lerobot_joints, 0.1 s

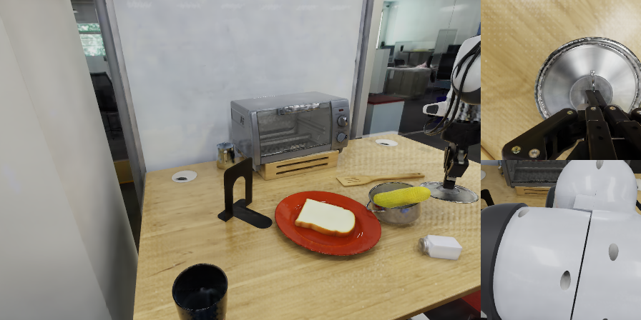R joints -30 -3 -5 -148 0 140 -52, 345 -238 94, -8 5 -100, -27 96 7, 3. Camera 306 533 433, 66 -63 -41, -70 -72 -3
{"j1.pos": -29.9, "j2.pos": -3.4, "j3.pos": -4.7, "j4.pos": -147.8, "j5.pos": 0.5, "j6.pos": 140.3, "j7.pos": -51.6, "grip.pos": 3}

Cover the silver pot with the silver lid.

{"j1.pos": -27.4, "j2.pos": 1.6, "j3.pos": -1.5, "j4.pos": -130.4, "j5.pos": -3.1, "j6.pos": 119.2, "j7.pos": -40.5, "grip.pos": 0}
